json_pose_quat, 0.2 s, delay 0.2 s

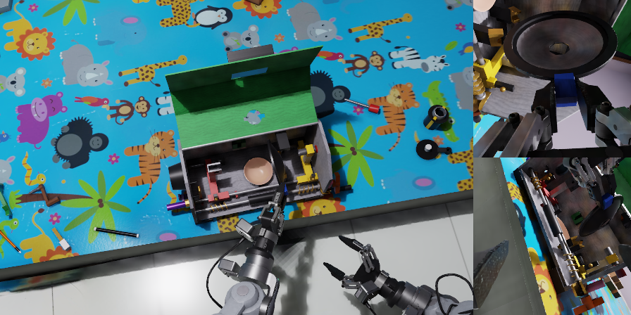R 306 -189 321, 72 68 -10, 44 -34 83, 100. L 461 -94 393, 86 -50 -10, 25 23 94, 18. Camera 105 84 1605, 35 -6 -93, -17 -99 0
{"right": {"position": [0.306, -0.189, 0.321], "rotation": [0.077, 0.479, 0.567, 0.665], "gripper": 0.100}, "left": {"position": [0.461, -0.094, 0.393], "rotation": [0.627, 0.573, 0.473, 0.234], "gripper": 0.018}}

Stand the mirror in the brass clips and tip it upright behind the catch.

{"right": {"rotation": [0.076, 0.479, 0.567, 0.665]}, "left": {"position": [0.475, -0.099, 0.390], "rotation": [0.627, 0.576, 0.469, 0.235], "gripper": 0.000}}
